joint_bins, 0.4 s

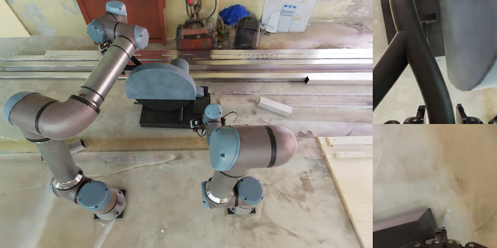R joints 91 -86 142 -161 -89 -65, 413 -185 40, 26 2 -96, -89 40 -23, 0. L joints 67 -72 65 -75 -84 -101, 599 253 348, -9 15 -98, -97 20 11, 40. Camera -191 -41 1084, 52 -2 -85, -3 -100 1

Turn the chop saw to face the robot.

127 129 126 130 128 129 0 128 128 128 130 128 126 116
